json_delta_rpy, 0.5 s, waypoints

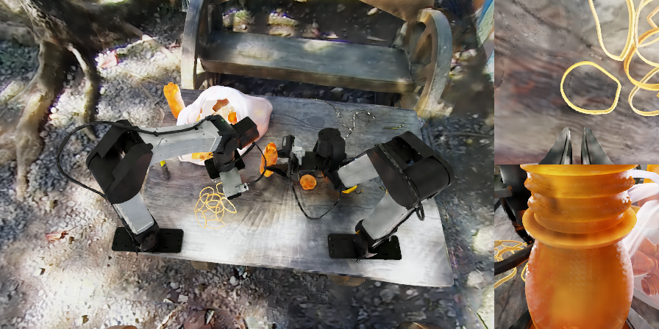R 225 -36 101, 10 97 -21, 99 -10 4, 44. L 190 94 52, 0 2 -100, -43 90 2, 10. Camera -189 11 878, 46 2 -89, 3 -100 -1

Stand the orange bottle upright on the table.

{"right": {"position": {"x": -6.9, "y": 2.5, "z": -8.3}, "rotation": {"roll": -0.3, "pitch": 3.3, "yaw": 1.7}, "grip": 0.39}, "left": {"position": {"x": -1.6, "y": -1.6, "z": -1.3}, "rotation": {"roll": -0.4, "pitch": 0.7, "yaw": -0.3}, "grip": 0.09}}
